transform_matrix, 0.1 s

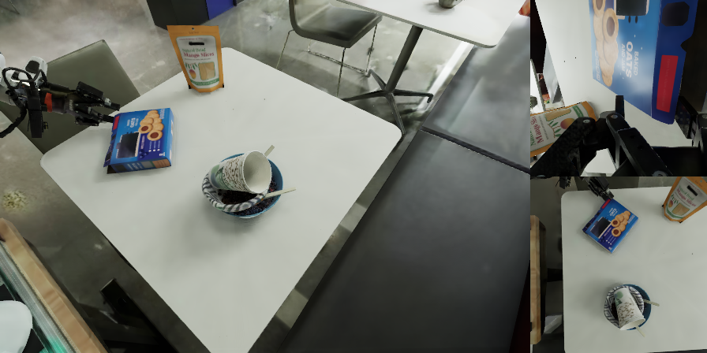R 469 313 52, 64 -56 -52, -39 35 -85, 51. Camera 303 -394 568, 43 36 -83, 63 -77 -1
matrix: -0.659 -0.392 0.642 0.469 -0.752 0.346 -0.561 0.313 -0.002 -0.853 -0.522 0.052; gripper: 0.051

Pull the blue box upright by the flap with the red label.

matrix: -0.669 -0.399 0.627 0.465 -0.743 0.355 -0.567 0.311 0.003 -0.846 -0.534 0.050; gripper: 0.050
